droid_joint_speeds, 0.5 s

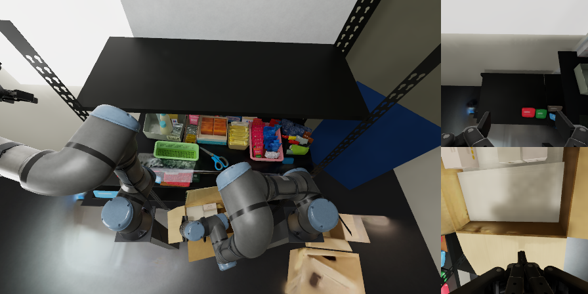R joints 20 -139 -119 2 74 191, 6 201 -170, 18 31 -93, -97 -8 -22, 0. L joints -17 -81 -91 -89 63 71, 377 765 414, 48 0 -88, 0 -100 0, 88. Camera -174 17 1015, 51 -2 -86, 0 -100 2

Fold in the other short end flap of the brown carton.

[0.12, 0.06, 0.13, -0.34, -0.17, 0.13, 1.00, 0.00, 0.00, 0.00, 0.00, 0.00, 0.00, 0.00]
